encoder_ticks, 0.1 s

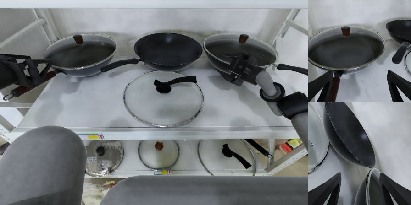R joints 13 46 16 -133 -5 -8 -34, 558 -188 -280, 79 61 -12, 41 -38 83, 53. L joints 15 26 64 -139 33 54 -53, 475 416 -227, 95 -26 -17, -27 -96 -1, 76. Torso joints 479. Base. Camera 63 60 21, 70 0 -72, 0 -100 0
2200,2566,2236,537,1988,1962,1663,53,2220,2345,2776,468,2429,2665,1447,76,479,0,0,2048

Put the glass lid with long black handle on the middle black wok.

2201,2596,2233,597,1951,1773,1661,48,2222,2346,2777,468,2430,2665,1449,76,479,0,0,2048
